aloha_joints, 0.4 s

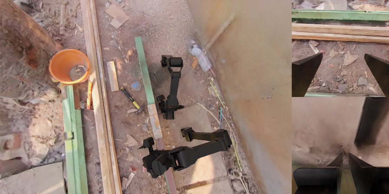R joints 75 122 84 -49 14 -111, 146 70 4, 24 -1 -97, -9 100 -3, 10. L joints 1 70 74 -43 0 1, 355 317 280, 76 1 -64, 1 -100 -1, 86. Camera 285 110 957, -4 -17 -98, -97 25 0
[0.016, 1.227, 1.283, -0.758, -0.001, 0.012, 1.00, 1.306, 2.138, 1.474, -0.856, 0.236, -1.931, 0.12]

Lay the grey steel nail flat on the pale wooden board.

[0.016, 1.227, 1.283, -0.758, -0.001, 0.012, 1.00, 1.287, 2.164, 1.527, -0.927, 0.139, -1.884, 0.12]
